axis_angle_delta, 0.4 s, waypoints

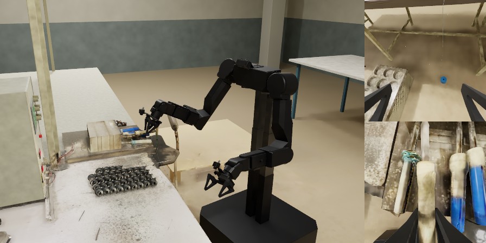R 663 -283 77, 56 -3 -83, -8 -100 -2, 23. L 614 279 -48, 85 11 -51, 4 -99 -14, 99. Base. Camera 1493 1360 805, -51 -79 -34, -84 55 0

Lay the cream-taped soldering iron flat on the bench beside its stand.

right position: -1.5 -0.1 0.8; rotation: -0.93 -0.13 0.33 1.0; gripper: 0.0
base: 0.0 0.0 0.0
